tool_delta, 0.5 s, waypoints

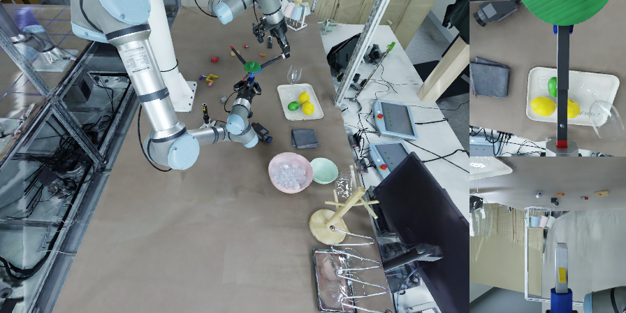R 78 740 981, 26 -2 97, -97 0 26, 20. L 232 628 1019, 41 91 8, -21 0 98, 29. Camera 1009, 0 82 58, 100 0 0

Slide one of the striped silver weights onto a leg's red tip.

R500500500500500500480 L521501501500500500471
